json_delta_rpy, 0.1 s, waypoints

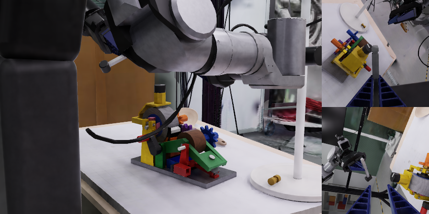R 301 -16 266, 0 99 -10, 33 -9 -94, 28. L 225 180 271, 27 -85 -45, -53 -52 67, 10. Camera -261 -909 385, 47 86 -21, 88 -48 0

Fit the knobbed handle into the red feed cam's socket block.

{"right": {"position": {"x": 0.1, "y": -0.6, "z": 0.2}, "rotation": {"roll": -0.1, "pitch": -0.1, "yaw": 0.1}}, "left": {"position": {"x": 5.7, "y": -8.0, "z": 2.0}, "rotation": {"roll": 0.8, "pitch": -0.2, "yaw": 0.1}, "grip": 0.00}}
